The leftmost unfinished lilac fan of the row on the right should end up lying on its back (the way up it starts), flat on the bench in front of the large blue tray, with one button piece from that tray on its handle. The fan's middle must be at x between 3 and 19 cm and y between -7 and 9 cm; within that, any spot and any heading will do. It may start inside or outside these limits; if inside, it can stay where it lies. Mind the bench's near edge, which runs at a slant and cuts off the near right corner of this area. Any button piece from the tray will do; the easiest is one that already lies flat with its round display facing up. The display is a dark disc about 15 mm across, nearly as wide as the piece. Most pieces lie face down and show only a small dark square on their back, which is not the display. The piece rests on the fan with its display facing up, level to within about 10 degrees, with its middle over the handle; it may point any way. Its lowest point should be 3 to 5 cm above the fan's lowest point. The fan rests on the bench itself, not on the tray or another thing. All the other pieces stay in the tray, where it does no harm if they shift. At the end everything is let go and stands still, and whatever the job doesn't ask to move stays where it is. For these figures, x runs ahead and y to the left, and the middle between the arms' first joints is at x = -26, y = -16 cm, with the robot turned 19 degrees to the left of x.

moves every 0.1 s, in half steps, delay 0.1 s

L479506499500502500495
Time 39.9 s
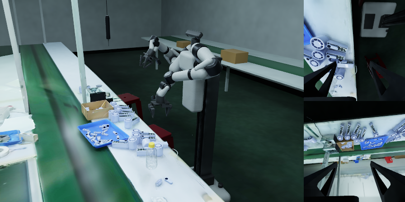C520 R481619763447582477535496406089e547618830 L511674657499600499593501536088e581587627

L465514498501502498495
L428522499502506501486
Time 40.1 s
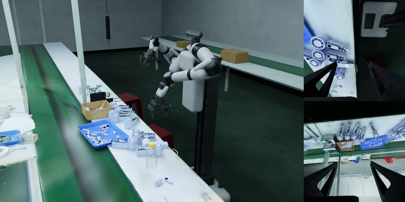C520 R481619763447582477535496406089e547618830 L508675656499600498593502536085e579588627

L404528499502510501489
L387534499501512498482e411546517
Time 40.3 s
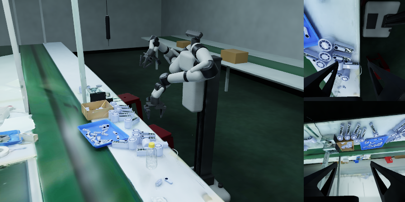C520 R481619763447582477535496406089e547618830 L495678654497600498594503533070e570593627

L385538505503512497488
L377534504502512501481
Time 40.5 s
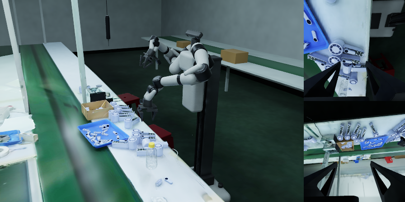C520 R481619763447582477535496406089e547618830 L483682653498600498596503529057e561598630

L373530503501512503488
L381538506503512499481
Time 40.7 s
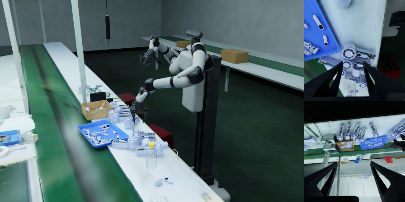C520 R481619763447582477535496406089e547618830 L469683651496600497597505525044e552602634

L388546510503512497488
L398550510503510497487
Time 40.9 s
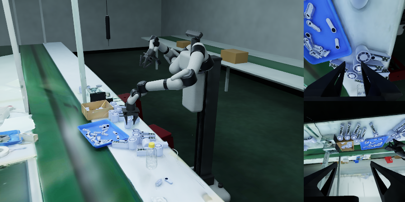C520 R481619763447582477535496406089e547618830 L459686650495600497597505523034e546606638

L410554512503510497494
L447554517501508496500
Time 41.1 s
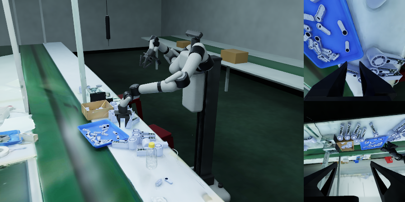C520 R481619763447582477535496406089e547618830 L448691649495600498598506520028e537611646

L477550522
L494530517
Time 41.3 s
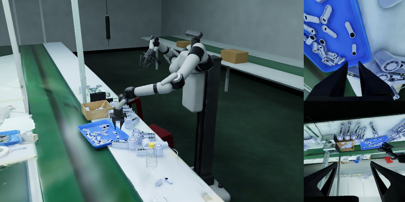C520 R481619763447582477535496406089e547618830 L446694651496600498598505518028e534613649

L504516508
L502506505
